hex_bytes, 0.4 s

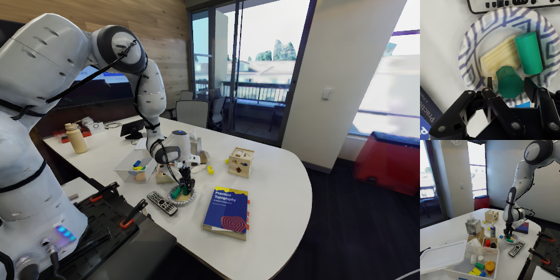R -141 598 618, 0 100 0, -74 0 67, 52. Camera 643, 0 43 90, 100 1 0

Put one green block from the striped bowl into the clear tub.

8037FF80180A8117FFE4A
